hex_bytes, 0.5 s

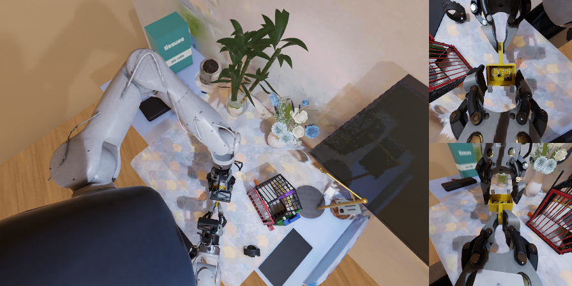R 11 857 76, 17 10 98, 98 -5 -17, 8. L 19 851 129, -4 85 -52, -99 5 16, 61. Camera 1020, 0 93 36, 100 0 0

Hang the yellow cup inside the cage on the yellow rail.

81B8038088038087FBFFF7FE7FA7FF8097FF7FE4F3
